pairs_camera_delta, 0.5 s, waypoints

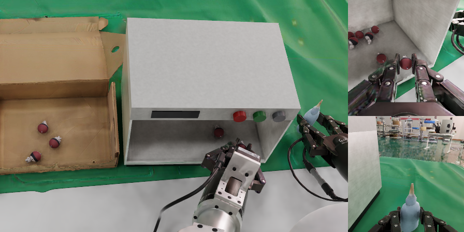R 291 8 1049, -31 -50 81, 95 -19 25, 37. L 130 63 948, 27 -40 88, 90 42 -9, 19. Camera 886, 14 -54 -83

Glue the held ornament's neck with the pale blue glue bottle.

R: position x=+3 y=+6 z=-47 rotation rx=+6.8 ry=+6.1 rz=-17.6 grip=-29 | L: position x=-10 y=+18 z=-33 rotation rx=+2.9 ry=-2.4 rz=+10.5 grip=-13
